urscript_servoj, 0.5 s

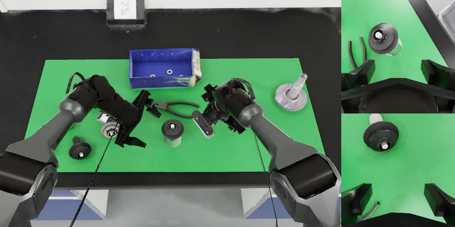R joints 24 120 -93 -12 55 -95, 444 -151 67, 30 -8 -95, -80 -57 -21, 81. L joints -16 118 -89 -36 64 -62, 377 67 100, -4 -53 -85, -87 43 -23, 82. Camera -2 -5 849, 50 1 -87, 0 -100 -1
servoj([0.4163, 2.0860, -1.6160, -0.2167, 0.9533, -1.6508]) # right
rq_move(13) # right
servoj([-0.2816, 2.0578, -1.5542, -0.6224, 1.1227, -1.0794]) # left
rq_move(11) # left

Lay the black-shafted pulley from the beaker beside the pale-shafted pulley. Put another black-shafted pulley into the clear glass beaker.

servoj([0.3755, 2.0370, -1.5774, 0.2058, 0.9885, -1.5864]) # right
rq_move(10) # right
servoj([-0.3134, 2.0310, -1.6004, -0.2602, 1.0887, -0.9643]) # left
rq_move(10) # left
